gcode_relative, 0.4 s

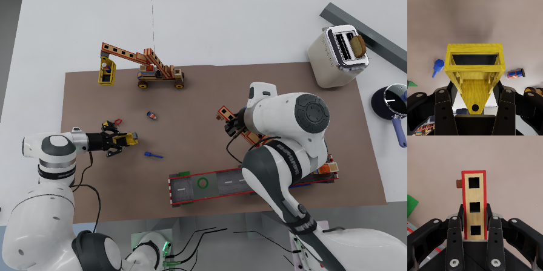R 521 24 310, 27 24 -93, 66 -75 0, 32. L 521 484 76, 18 -69 -71, 97 22 3, 52. Camera 324 140 934, 23 -2 -97, -5 -100 1

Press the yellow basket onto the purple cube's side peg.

T1 G91 G1 X0.0 Y0.0 Z0.0 A0.0 B0.0 C0.0 S0.0
T2 G91 G1 X-3.2 Y-40.6 Z20.9 A-0.8 B-0.9 C2.7 S12.5
